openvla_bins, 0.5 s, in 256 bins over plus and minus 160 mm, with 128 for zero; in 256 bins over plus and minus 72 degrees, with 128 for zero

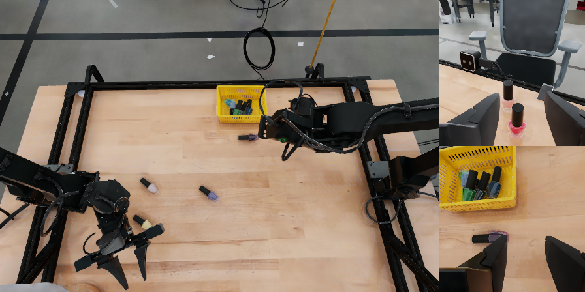R 167 -50 714, -20 -20 96, 97 9 23, 28. L -177 279 561, 40 91 -14, -91 37 -18, 33. Camera 742, 0 -42 -91

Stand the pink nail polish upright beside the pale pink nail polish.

done
